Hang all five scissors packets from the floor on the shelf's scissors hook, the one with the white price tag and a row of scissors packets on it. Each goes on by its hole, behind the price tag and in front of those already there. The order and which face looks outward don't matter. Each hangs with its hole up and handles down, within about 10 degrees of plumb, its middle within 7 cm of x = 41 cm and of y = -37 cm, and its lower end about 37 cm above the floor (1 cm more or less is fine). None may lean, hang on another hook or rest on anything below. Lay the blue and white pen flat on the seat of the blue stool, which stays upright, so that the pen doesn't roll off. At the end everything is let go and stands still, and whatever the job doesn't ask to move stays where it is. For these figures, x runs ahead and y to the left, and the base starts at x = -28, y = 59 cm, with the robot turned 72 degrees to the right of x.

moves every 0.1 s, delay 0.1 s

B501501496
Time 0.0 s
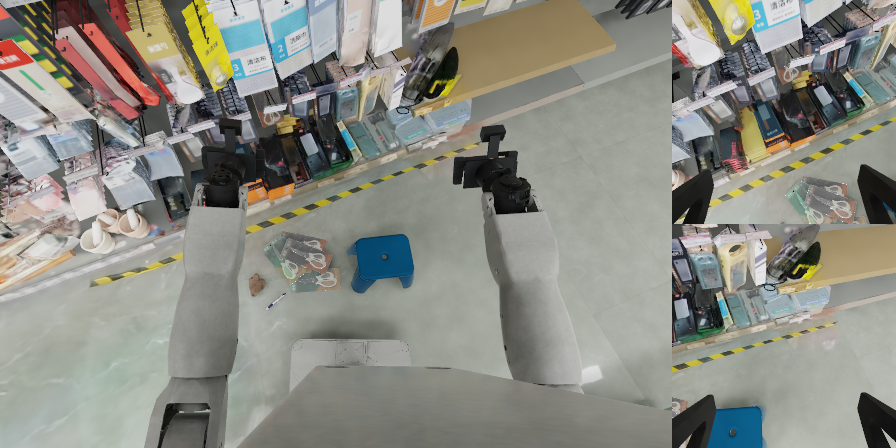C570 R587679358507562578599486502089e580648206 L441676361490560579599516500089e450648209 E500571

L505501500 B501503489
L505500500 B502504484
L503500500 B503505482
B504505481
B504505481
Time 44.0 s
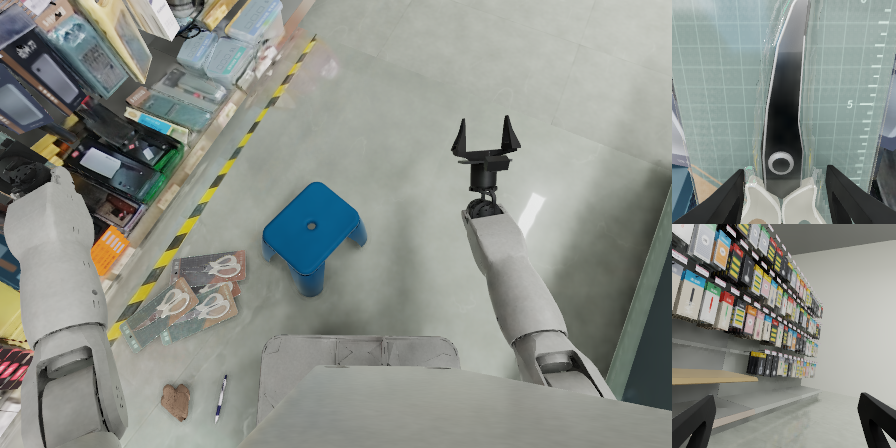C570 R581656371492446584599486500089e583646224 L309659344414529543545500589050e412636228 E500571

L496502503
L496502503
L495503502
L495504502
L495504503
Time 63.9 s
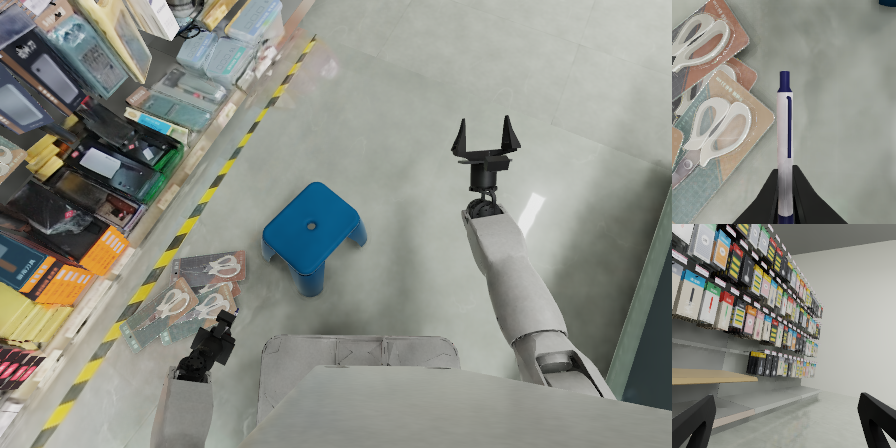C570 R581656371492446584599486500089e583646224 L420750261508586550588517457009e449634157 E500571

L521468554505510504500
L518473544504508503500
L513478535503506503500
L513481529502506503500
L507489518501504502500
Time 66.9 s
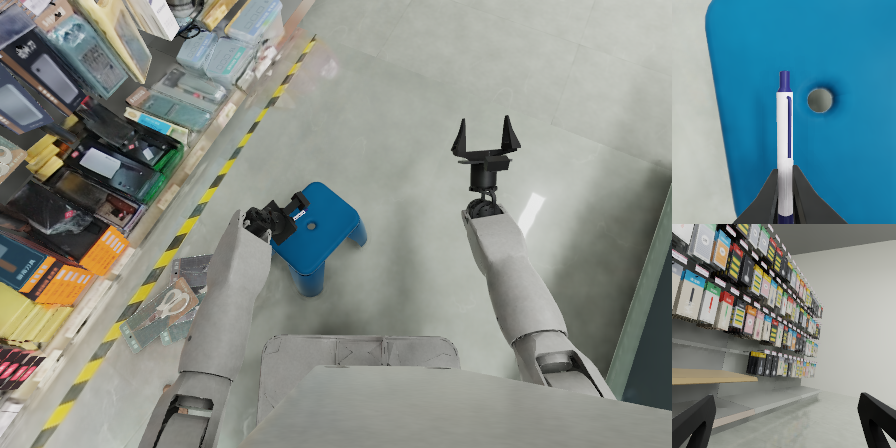C570 R581656371492446584599486500089e583646224 L465725333526589536562513423009e445647209 E500571

L505503509499501500500
L504504507498501500500
L503505506
L503504507498501500500
L504504506
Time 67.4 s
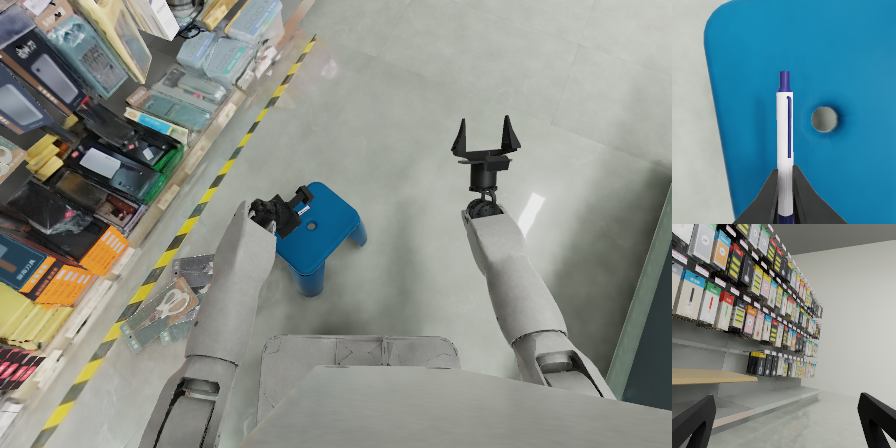C570 R581656371492446584599486500089e583646224 L467726337527590534561511422009e447648214 E500571

L502503505
L500502503
L499503500
L499503499
L499502499
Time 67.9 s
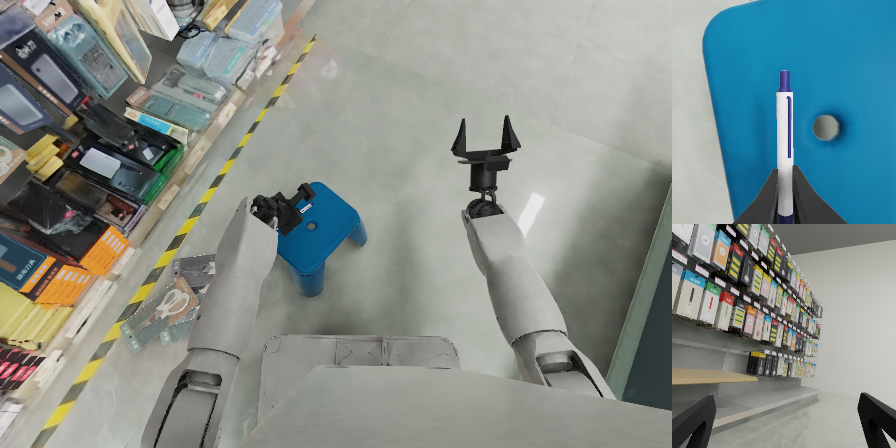C570 R581656371492446584599486500089e583646224 L468726338528590533561510421009e447647216 E500571

hold
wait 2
L502504502498500500500
L504508504497500500500
L508512509495500500500
L511512512494500500500
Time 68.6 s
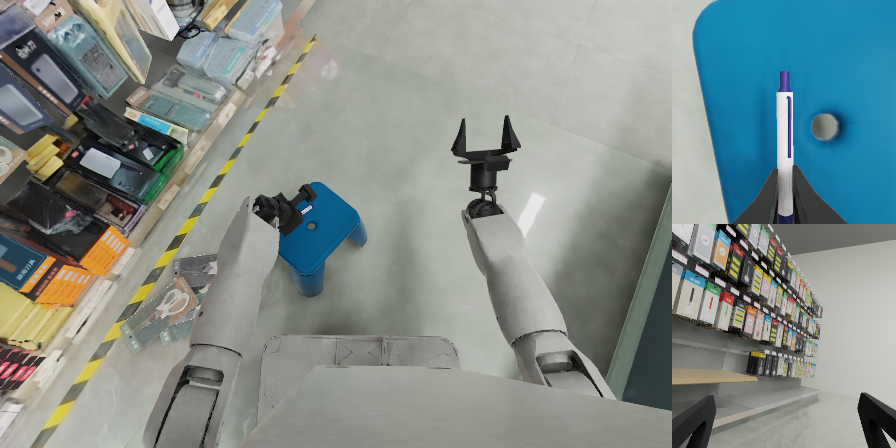C570 R581656371492446584599486500089e583646224 L469729338527591530561508421009e448647218 E500571

L509508512495500500500
L507505511497500500500
L505507508497500501500
L504509505497500501500
L506507505497500500500
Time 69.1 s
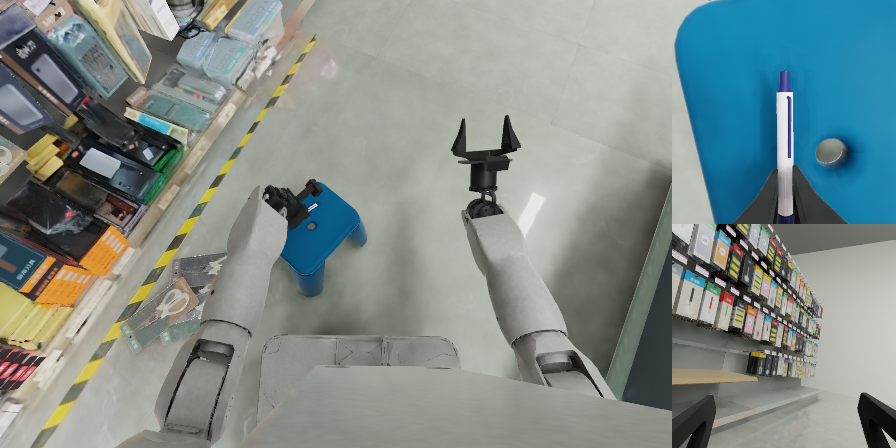C570 R581656371492446584599486500089e583646224 L472734342526594523560503420009e451646227 E500571

L504506504
L501506503
L500506502
L500507500
L500504501
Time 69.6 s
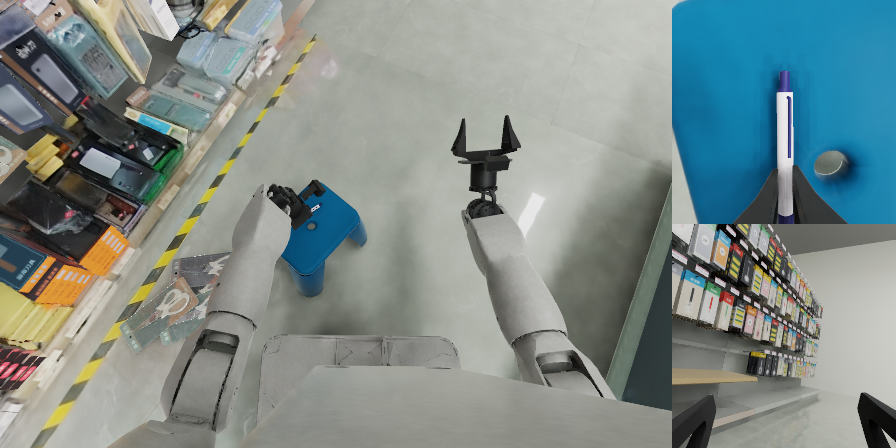C570 R581656371492446584599486500089e583646224 L474737342526594520560500420009e452646230 E500571

L501501502
L501501502
hold
hold
hold
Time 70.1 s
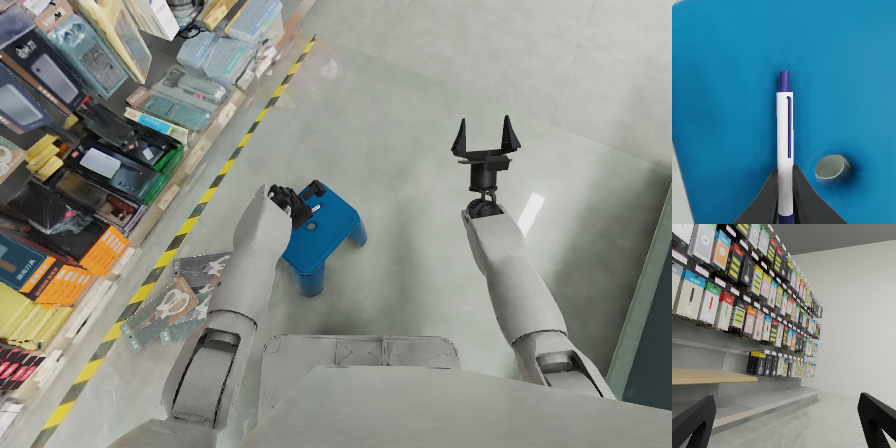C570 R581656371492446584599486500089e583646224 L474737343527594520560500420009e452646231 E500571

hold
L499501500500500500519
L499501500500500500519
L500501500500500500514
hold
hold
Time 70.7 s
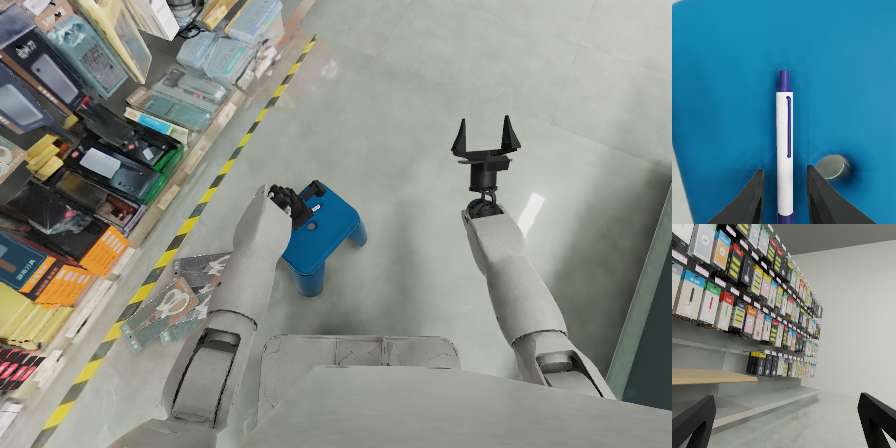C570 R581656371492446584599486500089e583646224 L474738343527594520560500420026e452646231 E500571

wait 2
L500494500
L500488500
L496479498504500500519
L493475495507499499519
L489476487508499499533
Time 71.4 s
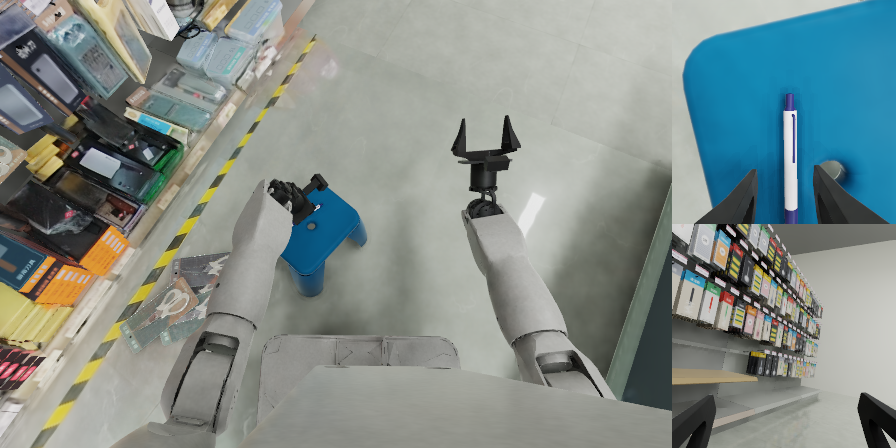C570 R581656371492446584599486500089e583646224 L476729345528593525560504420039e452646228 E500571

L487477485508500499524
L488474486509500499536
L490471489510500499524
L494483492506500500514
L498498493
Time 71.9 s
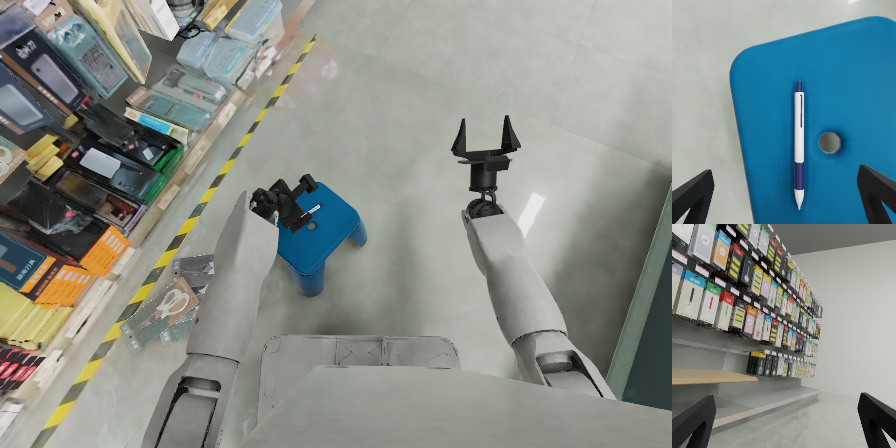C570 R581656371492446584599486500089e583646224 L470715341529587540561516422089e447648214 E500571

L499504496
L500502498
L500501498
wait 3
L498501501500498499500
L497501502501497497500
L496501503502494495500
L491501504503491493500
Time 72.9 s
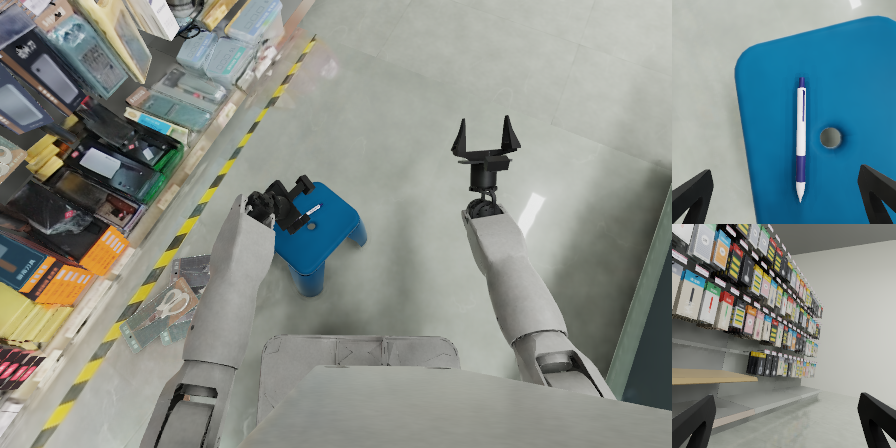C570 R581656371492446584599486500089e583646224 L468715341530586542563515424089e447648211 E500571

L493503502504488491500
L494505502504486489500
L492506501504485489500
L491504502504486489500
L489503502504486490500
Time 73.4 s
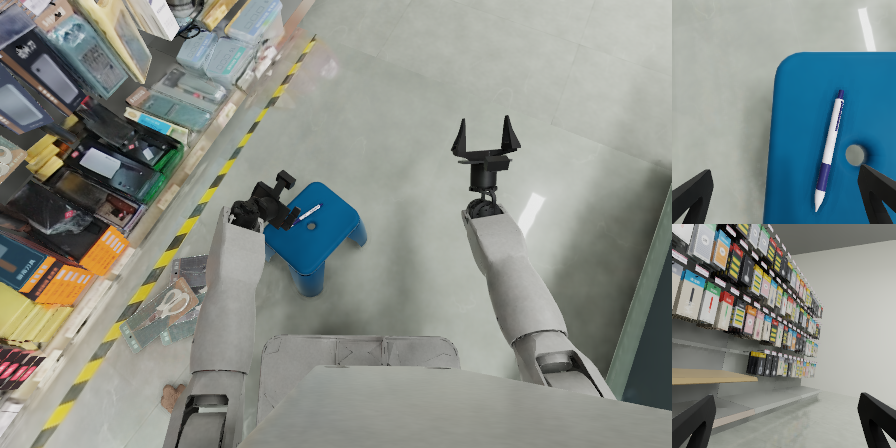C570 R581656371492446584599486500089e583646224 L461714344531577556580510441089e455648209 E500571

L486504502504485490500
L483505500503484490500
L482506498503484490500e509501494
L480506498503484491500e505501494
L478507496502485492500
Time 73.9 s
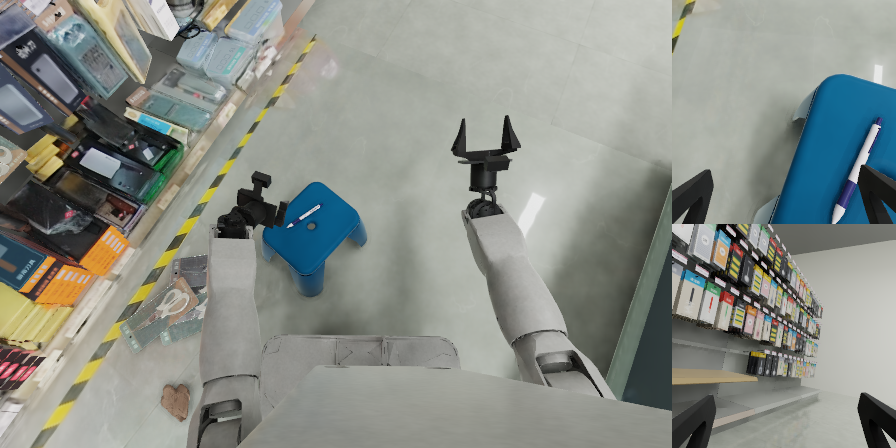C570 R581656371492446584599486500089e583646224 L452715346526567569594498466089e464648207 E500571

L471507495502483493500
L471506495502483493500
L479508494501484492500e504501495
L480509493501484491500e500501494
L474511489501484493500
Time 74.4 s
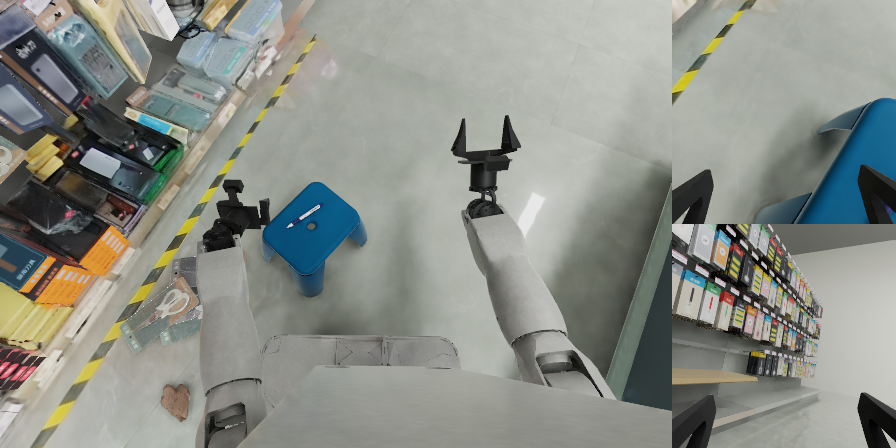C570 R581656371492446584599486500089e583646224 L439716345513562578599485495089e467648206 E500571

L464512486500482494500
L467512485500482493500e502501496
L474511486500483492500e499501495
L476513484500485493500
L468513482499483494500
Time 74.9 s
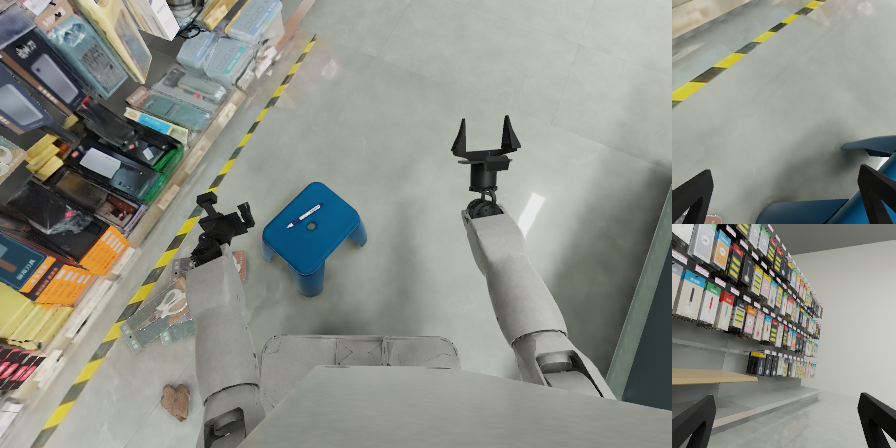C570 R581656371492446584599486500089e583646224 L420721339495560580593473526089e468648205 E500571

L466514480499482494500
L476514482499484493500e498501496
L491508493500491495500e490502493
L488508490500492496500
L471511479499486496500
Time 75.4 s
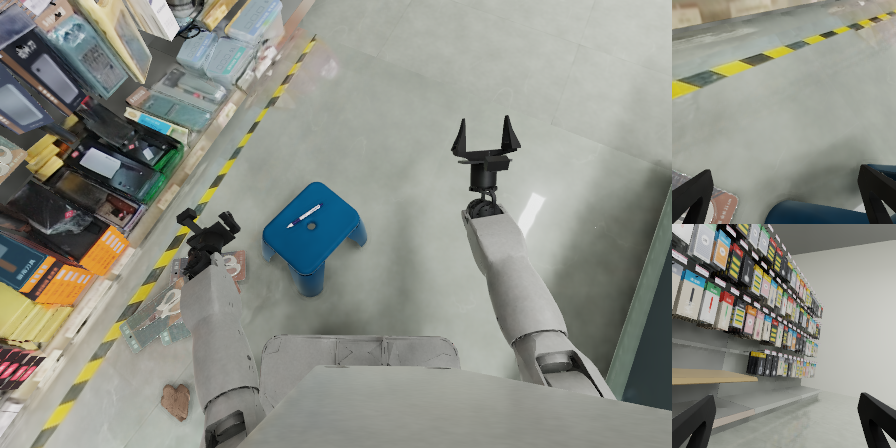C570 R581656371492446584599486500089e583646224 L410726332483562576581465547089e469648204 E500571

L476511481498488496500e494501494
L487511485499490495500e492501493
L487512484499489494500
L479511480498489497500
L483512481498489496500e496501496
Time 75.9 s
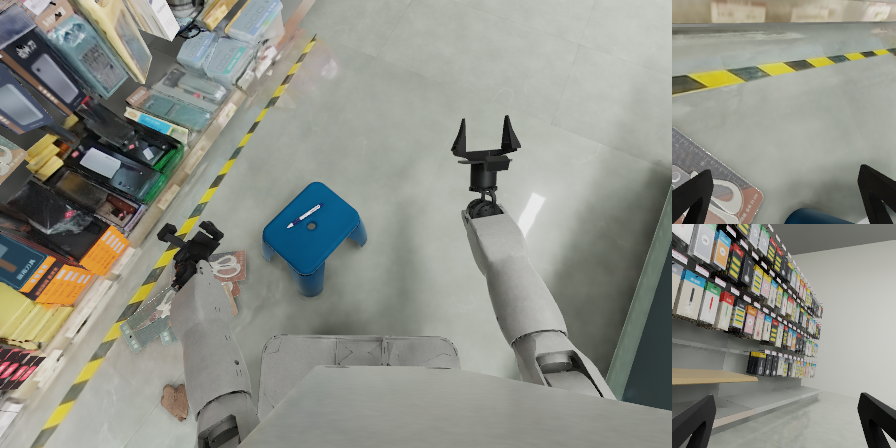C570 R581656371492446584599486500089e583646224 L394731321470567568565462566089e467648203 E500571

L486513481499488494500e495501495
L487512482498491496500
L482513477497489496500
L480515473497486494500
L487512481498490495500e492501494
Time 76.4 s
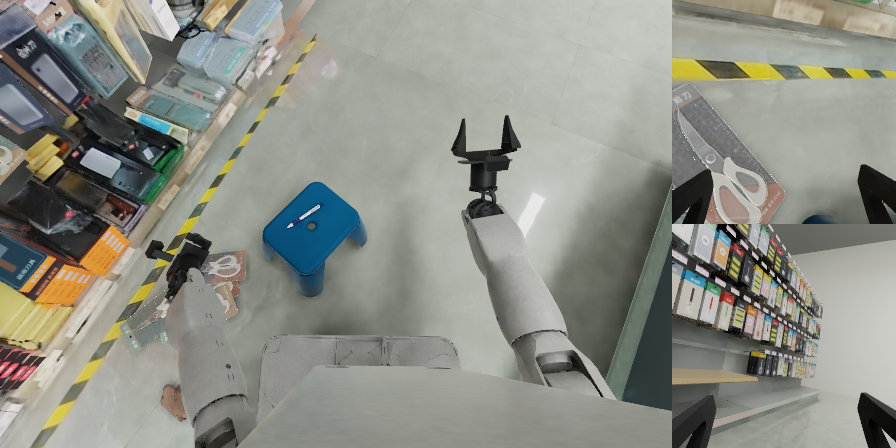C570 R581656371492446584599486500089e583646224 L388735313464571561550459576089e467648203 E500571

L494512484499490495500e491501492
L491513480499489494500
L480511475497489496500
L485512477497489495500
L490514476498487493500e496501497
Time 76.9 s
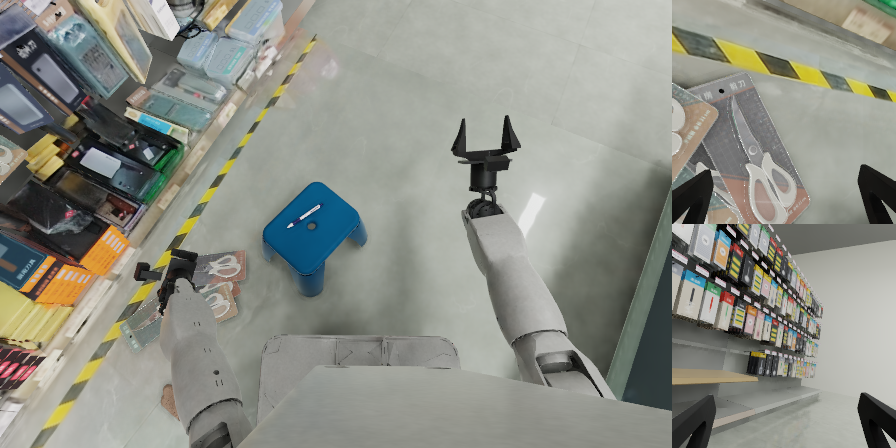C570 R581656371492446584599486500089e583646224 L381741302460576551530458586089e466648202 E500571

L496511485499491495500e492501493
L493512480498491495500
L487515468496487494500
L489511475497490495500
L496512480498491494500e494501495
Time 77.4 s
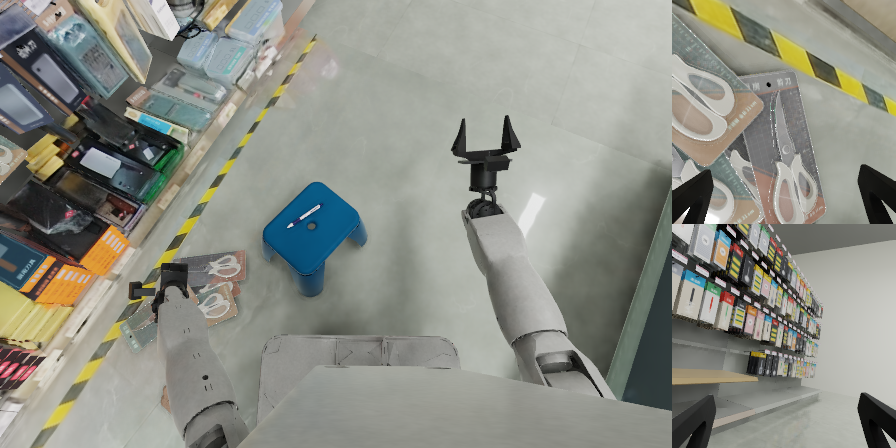C570 R581656371492446584599486500089e583646224 L376746291459582539508460591089e465648201 E500571

L496514476498488492500e492501495
L495511480497491495500
L492512473496490495500
L494514470497487493500
L496516467497484490500e495501498
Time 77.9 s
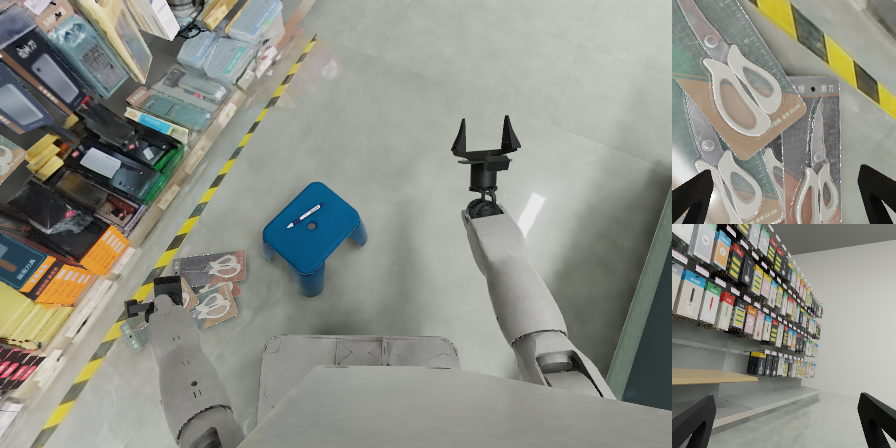C570 R581656371492446584599486500089e583646224 L374751281462588529488464592089e463648201 E500571

L499516470497485490500e493501497
L501515472497486490496
L499514469496485490500
L501513468497484490495
L505512475498486490500e496501501
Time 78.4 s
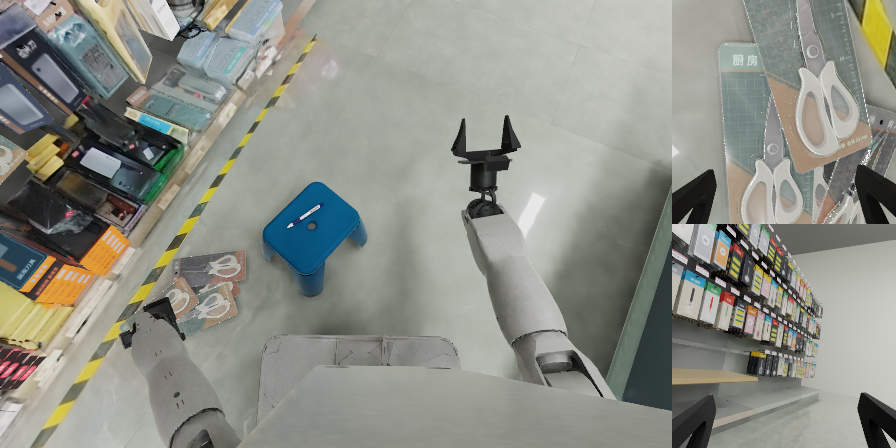C570 R581656371492446584599486500089e583646224 L372758263473595514457475587085e461648202 E500571

L504508487499492494500e494501497
L504508486498493494500
L503508481498491493500
L502509479498490493500
L501506489499495497500
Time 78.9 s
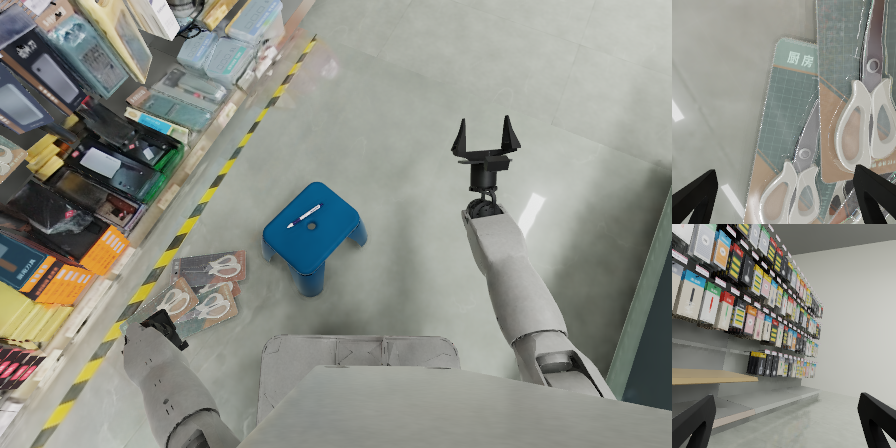C570 R581656371492446584599486500089e583646224 L375763253485599507438485577084e459648202 E500571

L502505492499496497495e494501494
L503504494499495496495e493500493
L499503490499495497500
L496504485498496498500
L500505485498496498500
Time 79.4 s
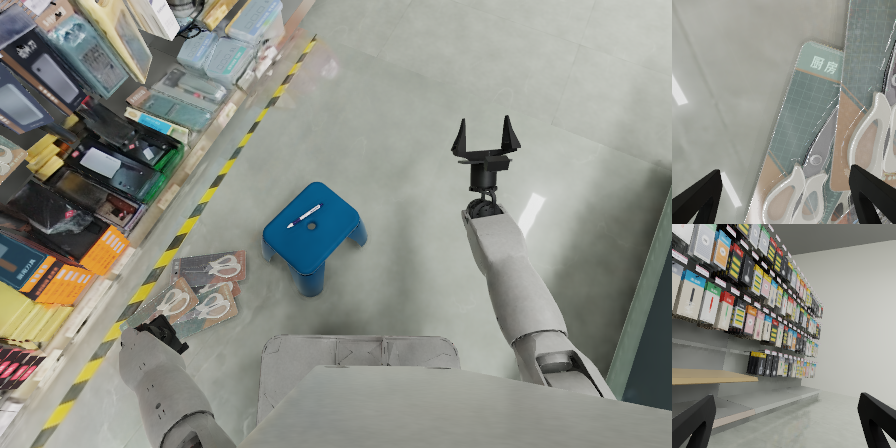C570 R581656371492446584599486500089e583646224 L376764252489599506433489573078e457648202 E500571

L502505489499496497500
L502505491500496497500e494500494
L501504493499497498500e493500492
L498502493
L497501495
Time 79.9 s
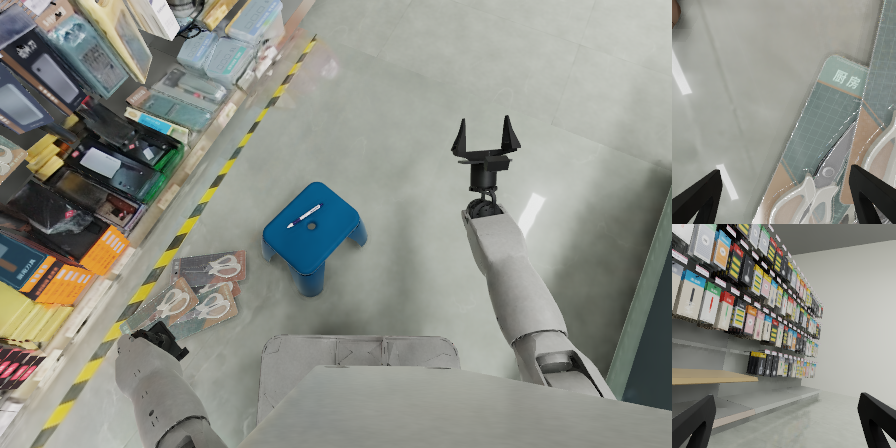C570 R581656371492446584599486500089e583646224 L376765248493600504429492570078e455648200 E500571

L500502497
L500502498
L500501498
L500501498
hold
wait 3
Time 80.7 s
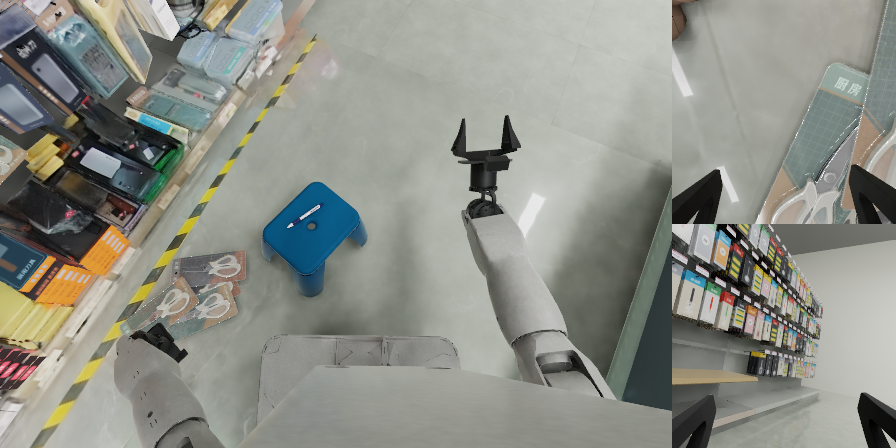C570 R581656371492446584599486500089e583646224 L376765247493600503428493569078e455648200 E500571

hold
B503505499
B506509498
B508513498
B510516497
B510518497
B511518497
B511518497
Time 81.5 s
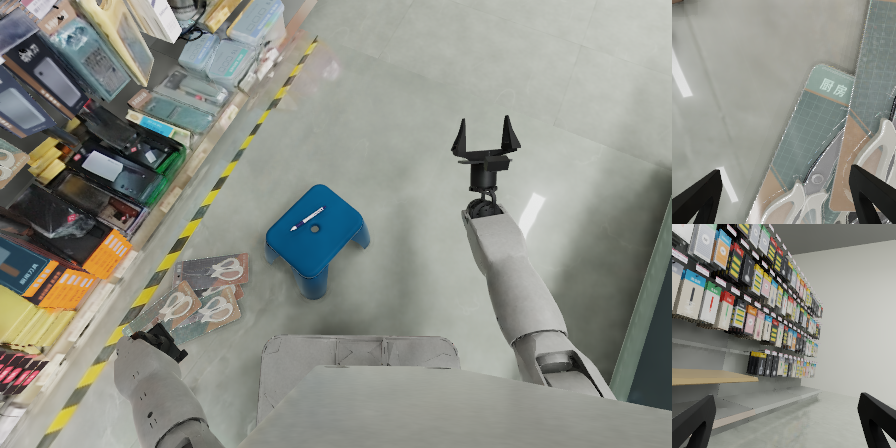C570 R579656371494446584599486498089e578646224 L371766251493600503429493570078e450648202 E500571

B511518497
B511518496
B511518496
B510517497
B510517497
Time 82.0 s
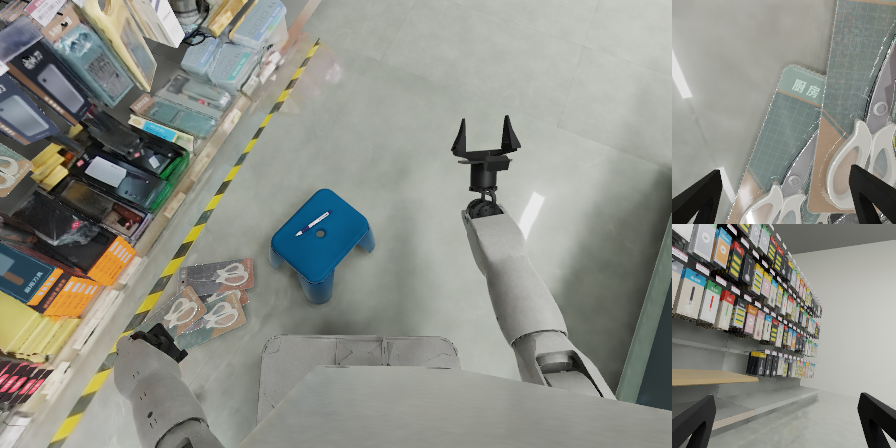C570 R583656370493446584599486499089e583646223 L376766248493600503429493570078e455648200 E500571

B510517497
B511517497
B511518497
B511518497
B511518497
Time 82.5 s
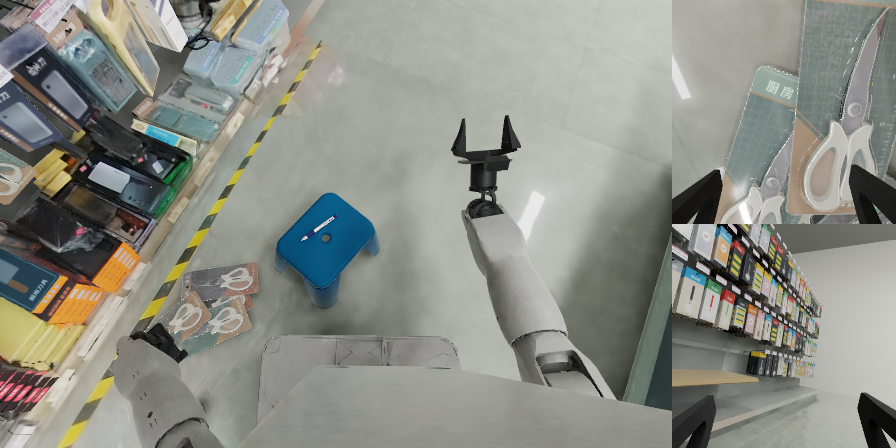C570 R584657372493446584599486499089e585647225 L378766250493600503429493570078e457649202 E500571

B511518496
B510518496
B510518497
B510517497
B511517497
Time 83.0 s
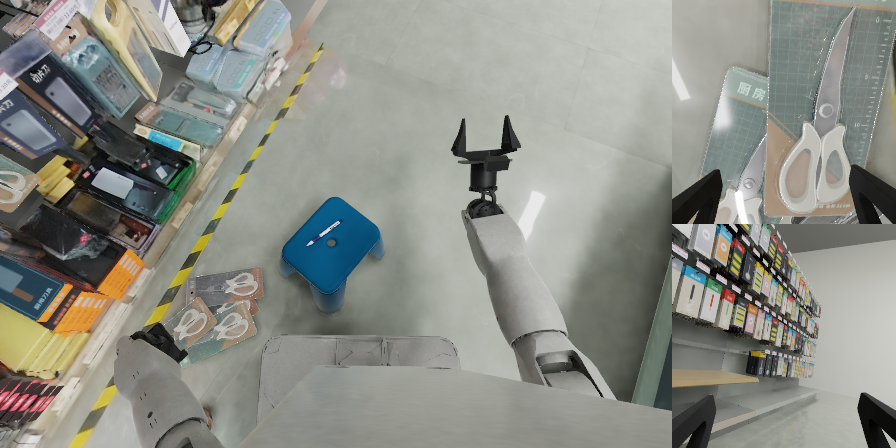C571 R581656369492446584599486500089e582646223 L375765246493600503429493570078e454648199 E500571

B511517497
B511518497
B511518497
B510518496
B510518496
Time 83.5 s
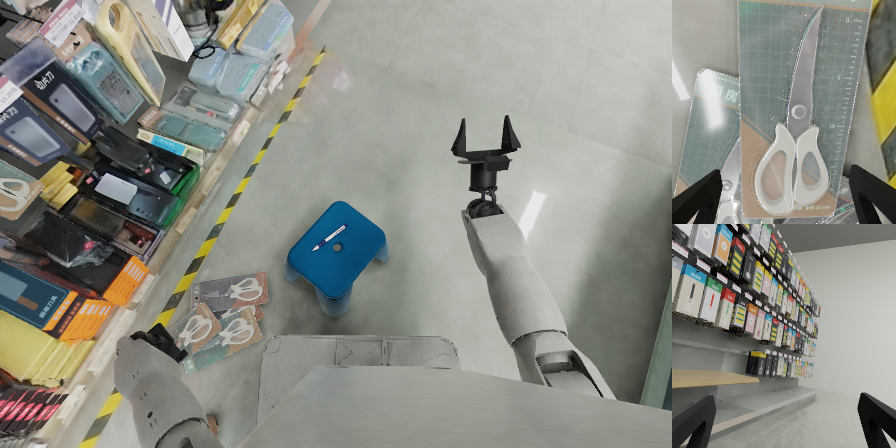C570 R585654372493446584599486499089e586644225 L379763250493600503429493570078e458646201 E500571

B510517497
B508513498
B505509499
B503505499
hold
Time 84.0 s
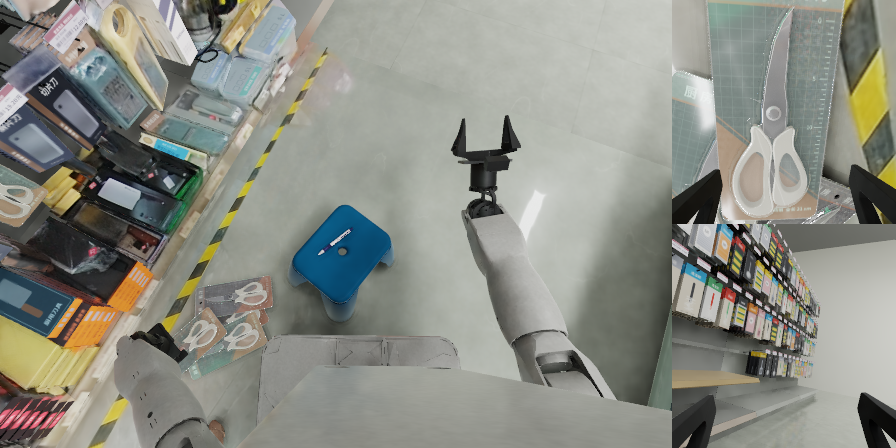C570 R585653370493446584599486499089e585643223 L378763248493600503429493570078e457645200 E500571

hold
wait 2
L501506500501501499500
L501511500501501497500
L501520499501502495500
L500524502502503494500
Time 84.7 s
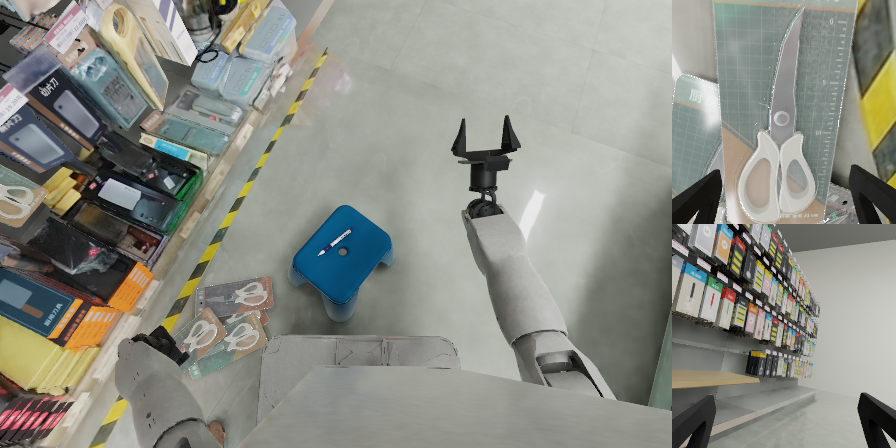C570 R581659372493446584599486499089e582649225 L376772247496600503429495570078e452651202 E500571

L499524504502503494500
L498520504501503495500
L498517504501503496500
L498509505501502498500
L499507504501501498500
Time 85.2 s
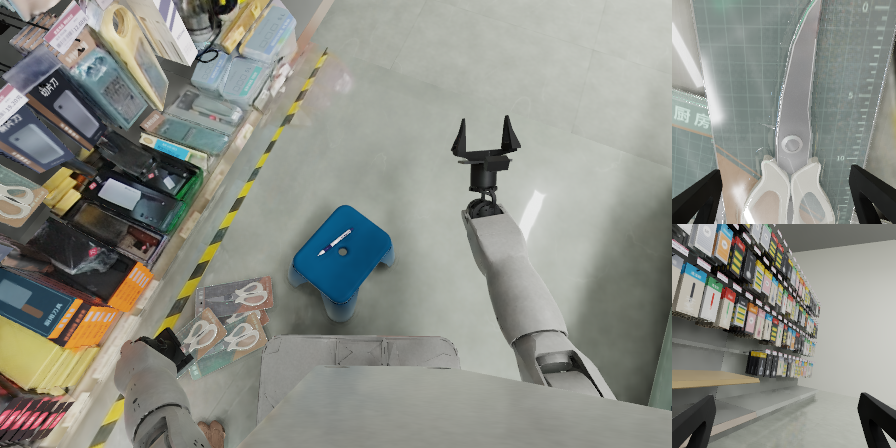C570 R581659372493446584599486499089e582649225 L377782246505600504431500573078e442650209 E500571

L499508503
L501510503
L499508504501501499500
L499507504
L499507504
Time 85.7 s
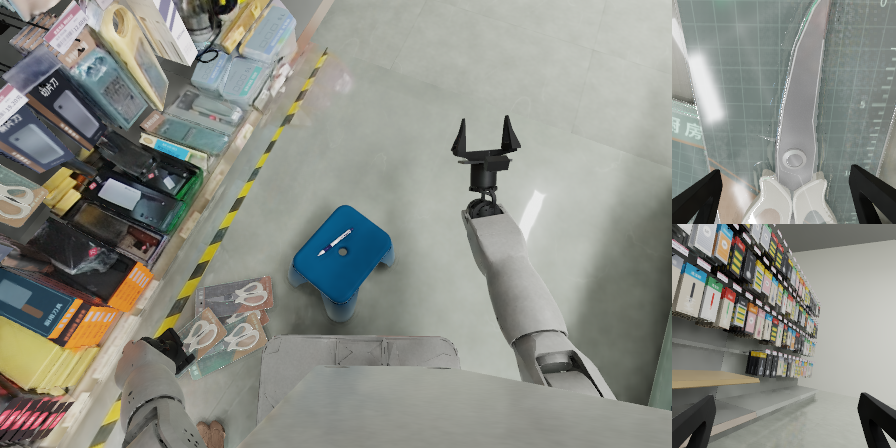C570 R581659372493446584599486499089e582649225 L377786246507600505432501573078e437649213 E500571

L499507504
L500504503
L499501503
L500501502
L500501503
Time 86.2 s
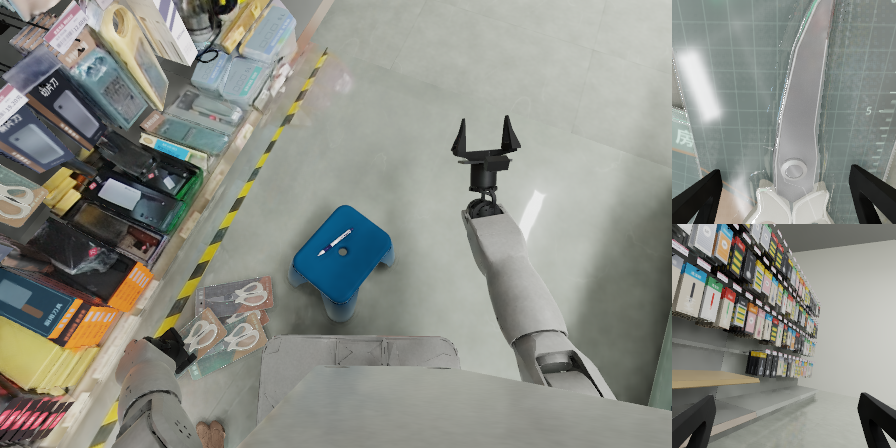C570 R581659372493446584599486499089e582649225 L377788247507600505432501573078e435649215 E500571

L499500503
L499500503
L499500502
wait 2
L499501503500500500492
L498501505500500500492
L498501504500500500462
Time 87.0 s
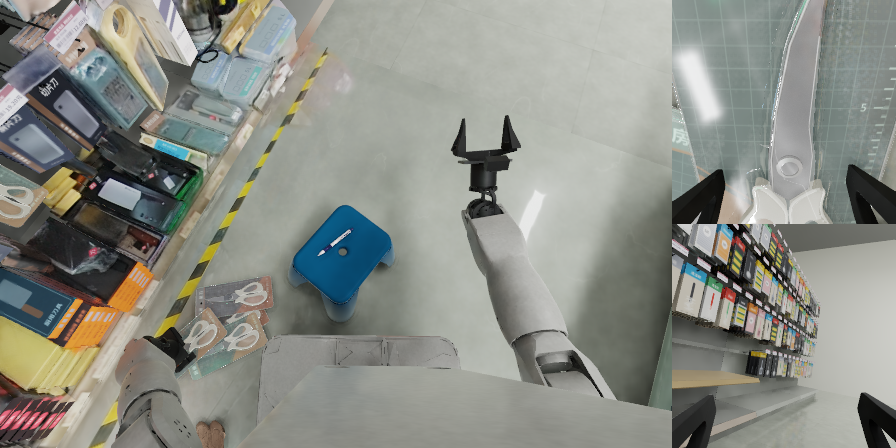C570 R581659372493446584599486499089e582649225 L377788248507600505432501573072e434649216 E500571

L498501502500500500467
L500501499500500500480
L501501498500500500485
L501501498500500500486
L501501498500500500486
L500497498
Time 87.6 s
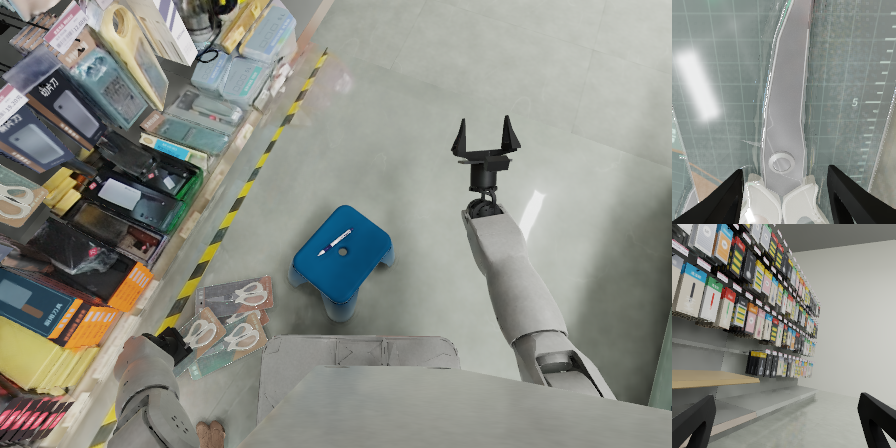C570 R581659372493446584599486499089e582649225 L376788249507600506432501574051e434649216 E500571

L500493499
L499486498
L501483496
L501480495
L501479494
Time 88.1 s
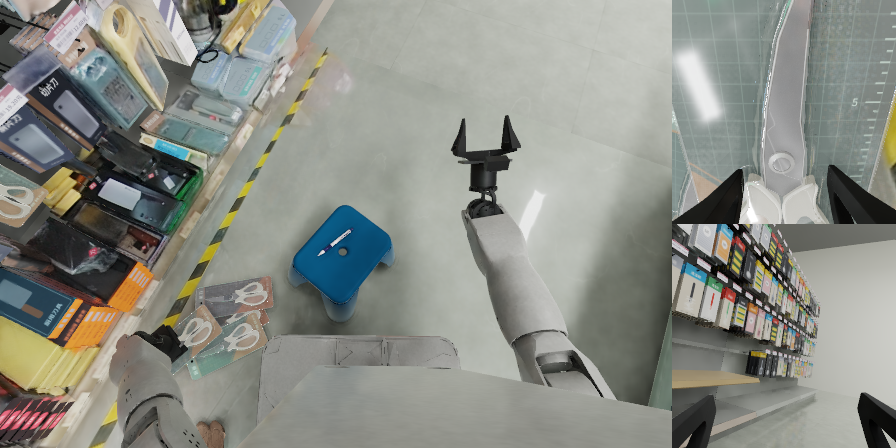C570 R581659372493446584599486499089e582649225 L374781250506600505433500574051e438650212 E500571

L500487496
L502497497
L503502497
hold
hold
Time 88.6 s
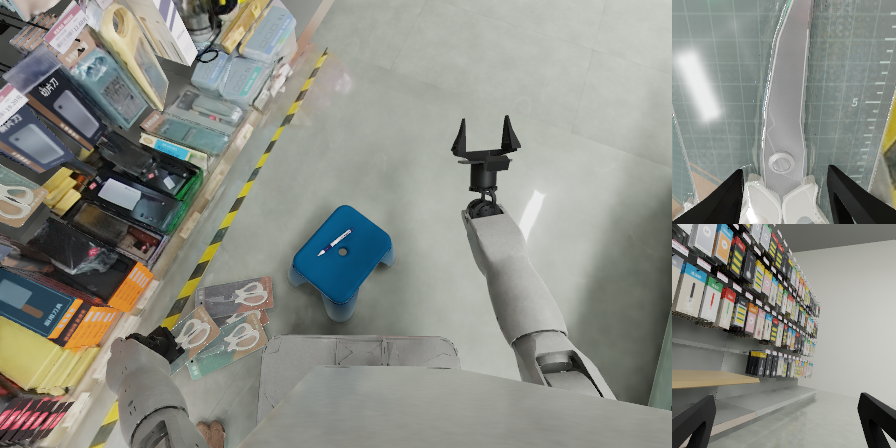C570 R581659372493446584599486499089e582649225 L375776249506600506433500574051e443650207 E500571

hold
L501499497499501501490
L502497496499502502490
L504492491497506505490
L506489486495509508490
L509485482494511510490
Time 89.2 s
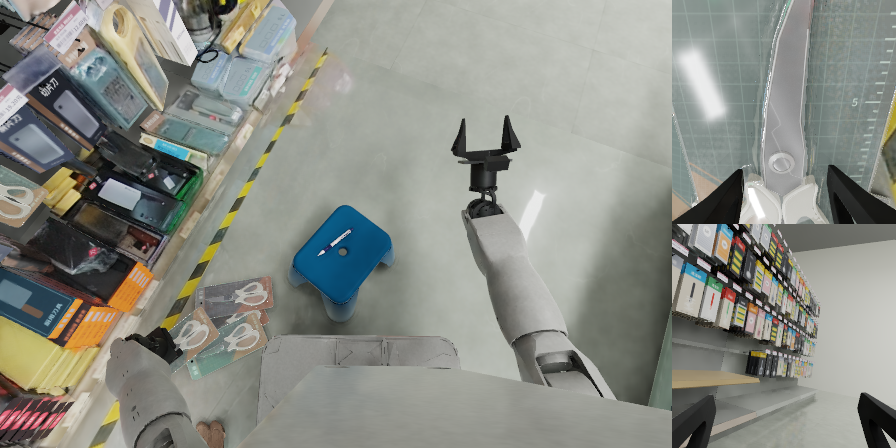C570 R581659372493446584599486499089e582649225 L375773248502600504437498578051e446650202 E500571

L511483479493512511490
L510480480493513512490
L508478483494513513490e516493457
L506476488495513513490e511491458
L504475489495514513490
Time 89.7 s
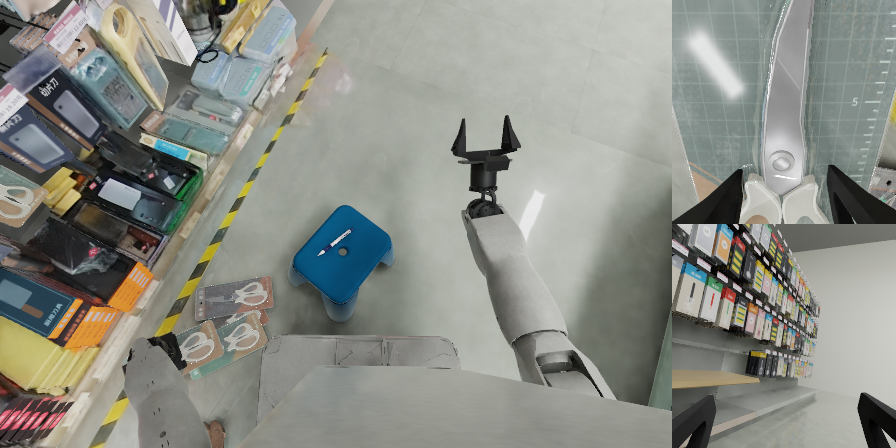C570 R581659372493446584599486499089e582649225 L382763242481598496460496591051e458648184 E500571

L499471492495513514490
L499469497495513514490
L501467503496512514490
L502467507497513514490
L500465510498513514490e496489473
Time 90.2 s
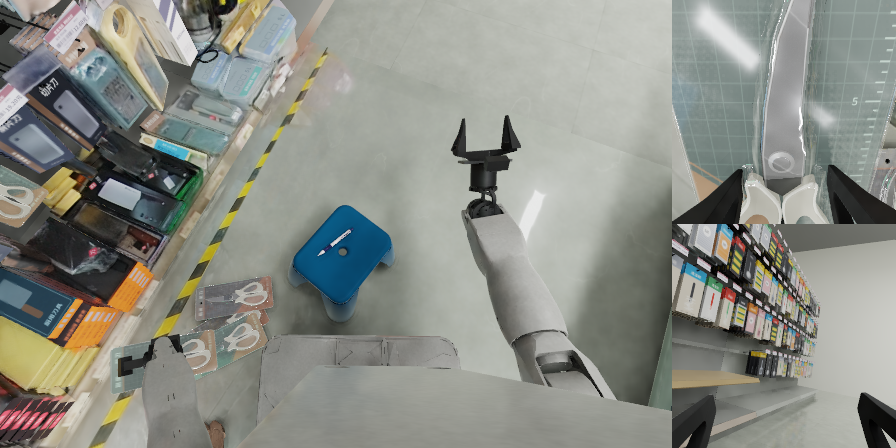C570 R581659372493446584599486499089e582649225 L381748242459591496480496598051e461644170 E500571

L501464511498513514490e494489474
L500461513498513515490
L493456517499512516490
L493454522500512516490
L496453525500513515490
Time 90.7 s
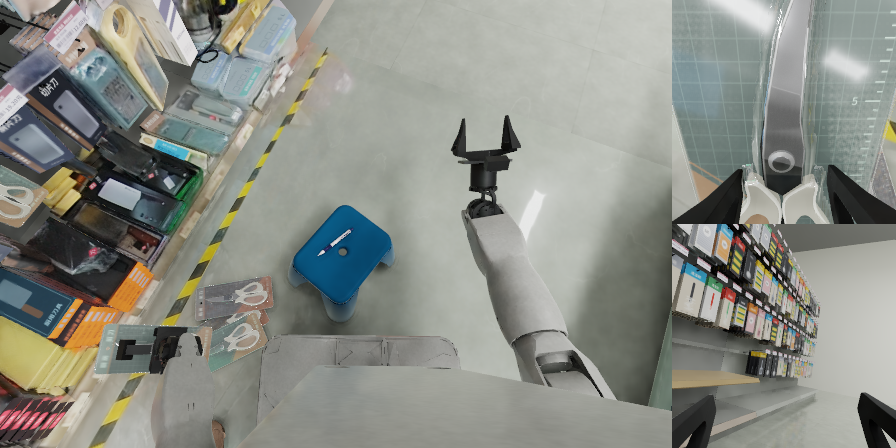C570 R581659372493446584599486499089e582649225 L383730249439579504504497600051e460639160 E500571

L497451528501513515490e504496492
L496450529502513515490e509498495
L495449530503511514490
L498450531503511513490
L496450531503511513490e503501500
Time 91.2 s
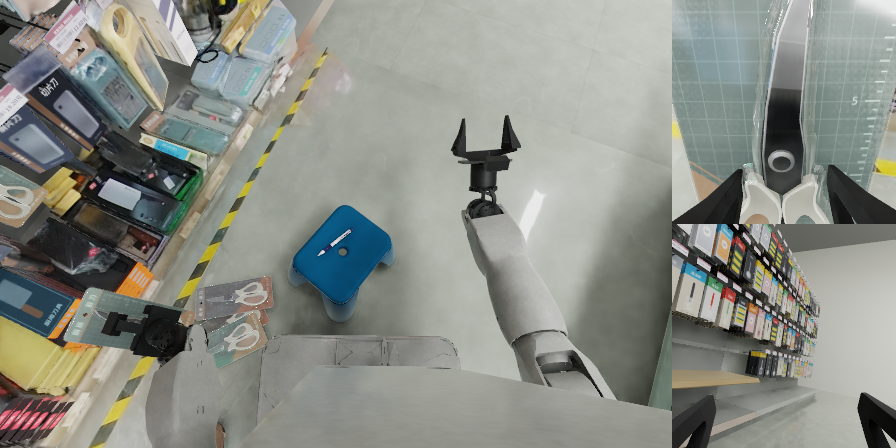C570 R581659372493446584599486499089e582649225 L383706263424561520525499597051e460637156 E500571

L490447531504511513490e505503503
L485451533505507512490
L489458539505506510490
L486469541504505508490e497515526
L481473540503503507490e502517532
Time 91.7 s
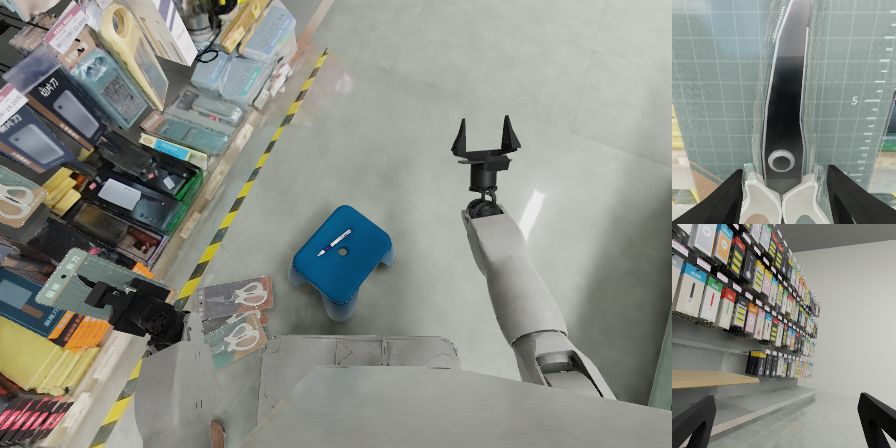C570 R581659372493446584599486499089e582649225 L378685277418546535540501592051e458638158 E500571

L480478535503500505490
L485485535503501504490
L483487536503501504490
L479485536502501505490e499515538
L484486525502500504490e508512530
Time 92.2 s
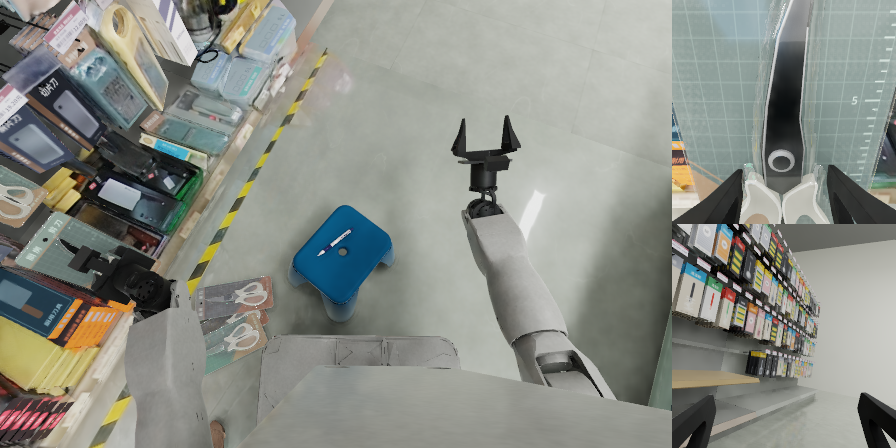C570 R581659372493446584599486499089e582649225 L370678293416539538541501591051e456644171 E500571

L484487524503499503490
L485494526502500502490
L478493527501500504490
L470487528502500505490e491509533
L466484527503501505490e492508534
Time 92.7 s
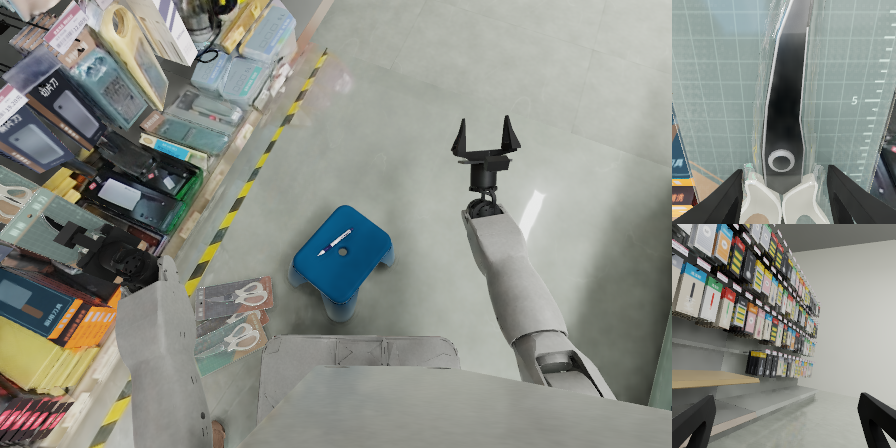C570 R581659372493446584599486499089e582649225 L361674303414535538541501591051e453648184 E500571

L471490522503500503490
L473494519
L469494520501501503490
L469491518502500504490e486503525
L470483515502500504490e489502524
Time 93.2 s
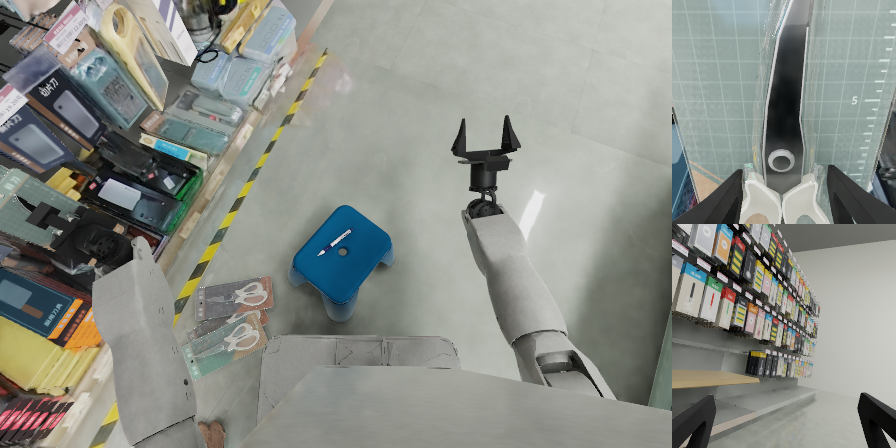C570 R581659372493446584599486499089e582649225 L347672312413531539541501591051e448650196 E500571

L476478514502500503490
L485475513
L489471510
L491476508
L490485507
